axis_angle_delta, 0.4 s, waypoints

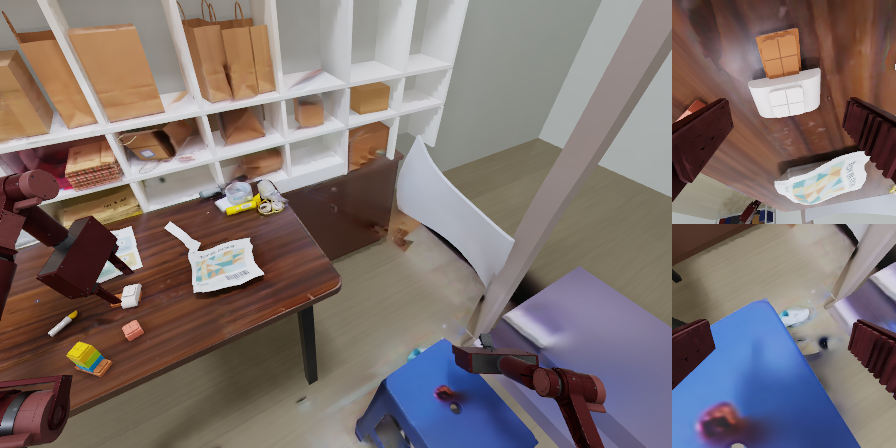R 610 -390 -154, 61 2 -79, -1 -100 -4, 92. L 667 514 62, 8 -25 -96, 99 10 5, 76. Base. Camera 182 1 692, 75 -1 -66, -1 -100 1

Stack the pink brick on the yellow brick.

left position: -4.8 -2.3 0.4; rotation: 0.34 -0.12 -0.93 35.1; gripper: 7.5
base: 0.0 0.0 0.0
